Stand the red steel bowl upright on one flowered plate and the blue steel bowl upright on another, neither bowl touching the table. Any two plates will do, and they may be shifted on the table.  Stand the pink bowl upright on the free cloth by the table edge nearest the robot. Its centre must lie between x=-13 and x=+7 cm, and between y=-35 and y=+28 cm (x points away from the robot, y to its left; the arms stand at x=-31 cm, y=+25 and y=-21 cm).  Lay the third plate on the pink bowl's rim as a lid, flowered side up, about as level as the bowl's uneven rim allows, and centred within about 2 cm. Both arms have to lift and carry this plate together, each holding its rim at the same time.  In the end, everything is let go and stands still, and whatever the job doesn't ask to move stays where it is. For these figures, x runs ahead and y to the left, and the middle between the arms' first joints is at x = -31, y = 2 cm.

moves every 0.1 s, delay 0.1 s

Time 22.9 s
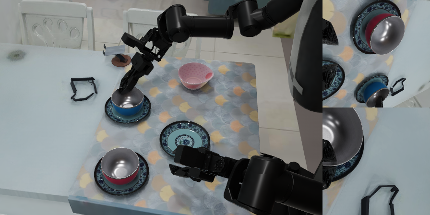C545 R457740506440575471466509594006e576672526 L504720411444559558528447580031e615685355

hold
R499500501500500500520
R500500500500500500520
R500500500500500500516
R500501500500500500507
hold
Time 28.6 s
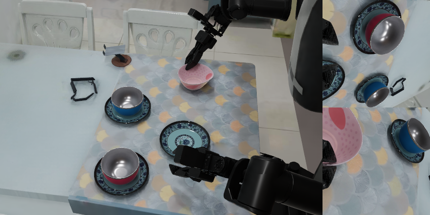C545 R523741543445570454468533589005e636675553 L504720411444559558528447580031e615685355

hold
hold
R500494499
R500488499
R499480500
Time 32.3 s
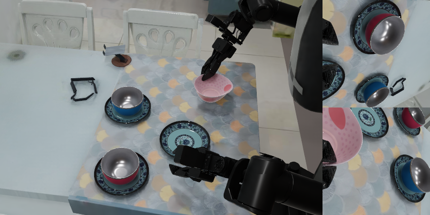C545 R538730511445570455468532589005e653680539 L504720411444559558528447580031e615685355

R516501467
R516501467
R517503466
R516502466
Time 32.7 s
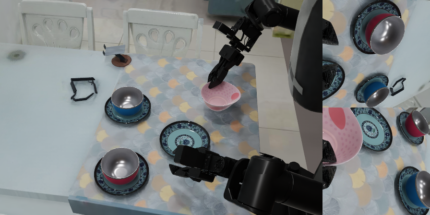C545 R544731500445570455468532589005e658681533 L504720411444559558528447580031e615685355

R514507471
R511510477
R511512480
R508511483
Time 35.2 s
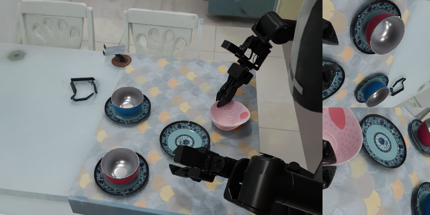C545 R550741487445570454468533589006e665679527 L504720411444559558528447580030e615685356

R500500500500500500525 L504509505503499497492
R501501501500500500515 L505512505504499496500
R500491504500500500509 L505514507506500496500
R499483508 L505514507507500495500
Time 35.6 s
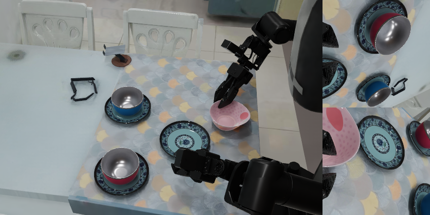C545 R550739486445569454467533589030e664679527 L506724412445558561525443578022e616685357

R488474510497502498500 L506516506506499494500
R480472511493504497500 L505514507507499495500
R479477510494504500500 L503509506505499497500
R474492506492505498489 L503510505505499496500
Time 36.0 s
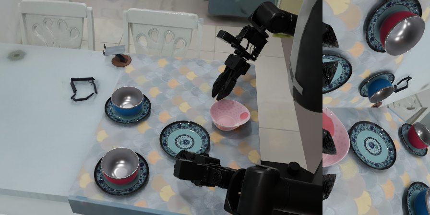C545 R546730489446568450470540587032e658683526 L508729415449556565521434572021e616686358

R469503500487506494489e460518492 L504512507506499495500
R474503501491505496492e471511500 L502509505504499496500
R476506503491506496500 L502509506505499496500
R474511498487507493500 L503512508507500496500
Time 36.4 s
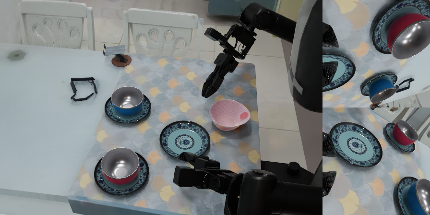C545 R536730488446563444478553582023e646689523 L509733417451554568516429568021e616687360

R468513497484508492500 L505516510507499495500
R467511495484507493500e466506498 L504515510506499495500
R480508498490505496500e482501508 L502509507504499497500
R485511500494504496500 L500506505502500498500
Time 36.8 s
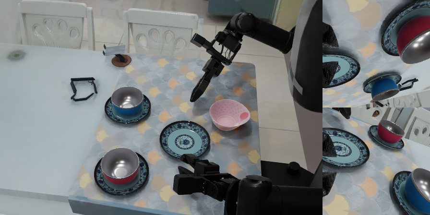C545 R524734487446555437491571570023e633692520 L512738420454551573511422562021e615688361

R485512495493503496500 L500505506e498499498
R484511494493503496500 L500505507502500499500
R487508495494502497500e489499508 L501505505
R492506496496502498500e495497514 L501504503
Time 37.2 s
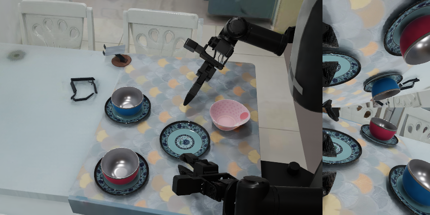C545 R518737485445552434497577564023e629692520 L512740422455550574510421560021e615688361

R498509497499501497500 L500502503
R501509494 L500502503
R500507494499500499500e501498509 L500502503
R501506494e503497512 L500502502
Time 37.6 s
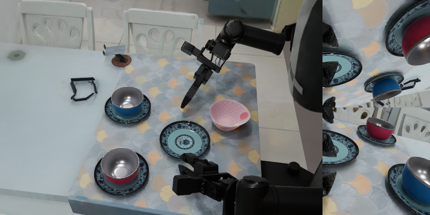C545 R516738483445550434499579561023e627692523 L512740423455550574510421560021e615688362

R504510496 L500502502
R503509495499500498500 L500502502
R501507496 L500502502
R501505497e501498508 L500502502e500498495
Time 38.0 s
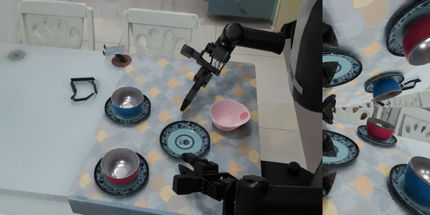C545 R516741481445550433500580560023e628691526 L512741424455550574510421560021e615688362

R501502497e501498508 L500502501e500498495
R504505500 L501503500
R503504500 L500502499
R502504501
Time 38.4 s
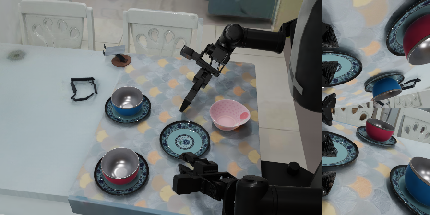C545 R516740480445549433499580560023e628691527 L512741424455550574510420560021e615687361

R502503501
R502503501
R502503501
R502503501
R502503501
R502503500
R502503500
R501502500
R501502500
R502502500
R501501500
R501501500
R501502501
R501502501
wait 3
R501506494 L501505506
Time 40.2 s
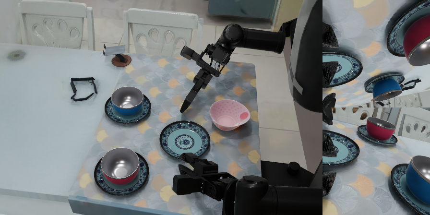C545 R516741480445550433500580560023e628691527 L512741424455550574510420560021e615688361

R502510487 L502510512
R502508488 L503507511
R502507488 L502506511
R500507490e500499504 L501506510
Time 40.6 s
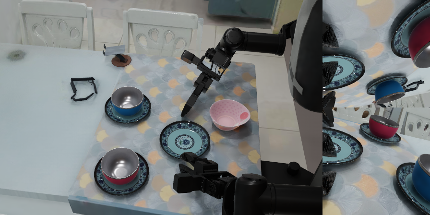C545 R517744478445551433500580561023e629691526 L512744427455551573510421561021e615688362

R501505488e500498506 L502505511
R503507492501499499493 L502504509501500500493
R501506493500500499493 L501504507501500500493
R500504494500500500495 L502504507501500500495
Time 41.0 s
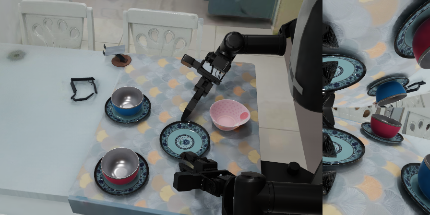C545 R517747474446551433500580560020e629691527 L513746430455551573510421560018e615689364

R500503494 L501503506e500499496
R500502494500500500493 L501502506501500500493e499498496
R500503493499500500493e499498506 L503505505500500499493
R500504493499500500495e499498508 L503505505500500499495
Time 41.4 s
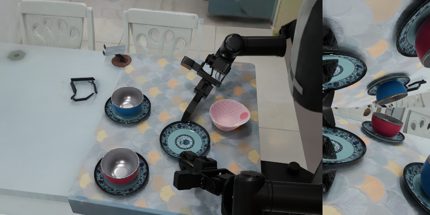C545 R516748472445550433500580560014e628691526 L513747432454550574510420560012e615689364

R503505496 L502502504
R501501498500500499491 L501500503500500500492
R500501500501500499491 L500500501500500500492
R500500500500500500495
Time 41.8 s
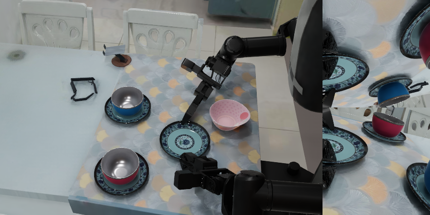C545 R517749471446550433500580560006e628690528 L513749433455550574509421560004e615689364

hold
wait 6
R501492500 L501492501
R501485501 L502485501
R501472501 L502472502
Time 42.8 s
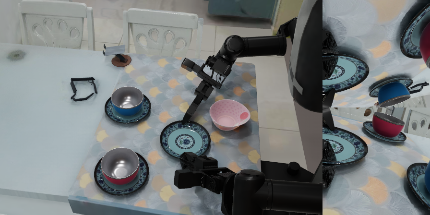C545 R517747471446551433501580560005e629690528 L513747433455551573509421561004e615689364

R501465501 L502464502
R501461502 L502460502
R501461502 L502460502
R501468502 L501467501e502497494
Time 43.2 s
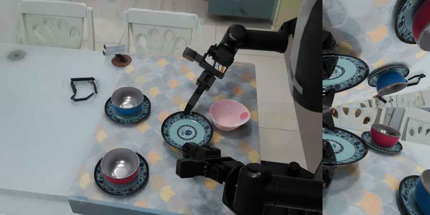C545 R518735472446551433501580560005e631690529 L515735434455551573508421561004e617689364

R500475501e501497508 L500474501e501496492
R500487500e501497508 L501486500
R500495500 L501494500
L501498499
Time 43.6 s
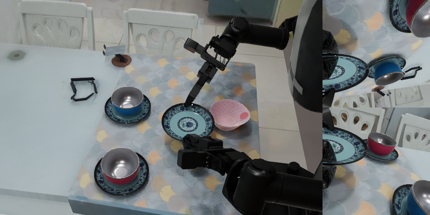C545 R519727472446550433501580560005e632689530 L515727434455551573509421560004e618688363

L500498500
L500498500
L500498500
L500498500
L500498500
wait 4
R506497502 L506496503
R511493505 L512492506
R521494511 L522493511
R529495515 L529494515
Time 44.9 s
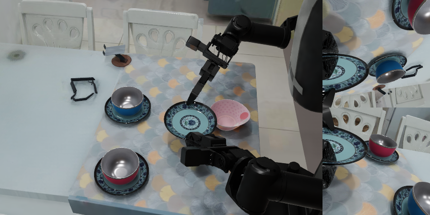C545 R522725473446550433500580560005e634689531 L518725435455551573509421560004e621687363

R534499517499500499497 L534497517499500499497e530491499
R534501518 L534498518e529489496
R529502515 L529500515
R529503515500501498497 L530501515
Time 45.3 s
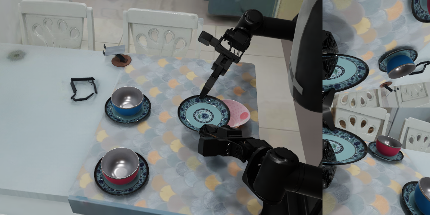C545 R534724479446550432500581559005e646685535 L530723442455551573509421561004e632684363

R532502516 L532500516499500499497
R529502515499500499497 L529500515e521487495
R528503515 L528500516e519485491
R530504515 L530502516499501499497
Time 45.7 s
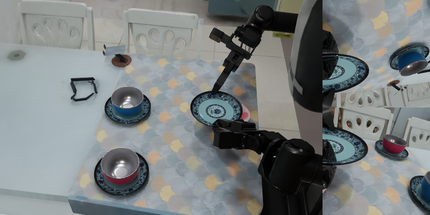C545 R545724485446549432501581558005e656679537 L541723447455552572508422562004e641680364

R529504514500500498497 L530502515
R522508511 L522505511
R515511508 L516509509e508491493
R512512506 L513510507500499498497e503493490
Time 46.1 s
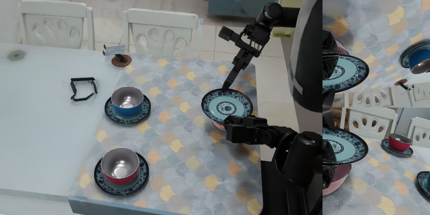C545 R554725490447550431501582558005e664674538 L550725452455553572509423563004e648676363

R510511505 L512509506
R508508504499501499497 L509507505
R504507503 L505507503
R502508502 L502507502e496500494
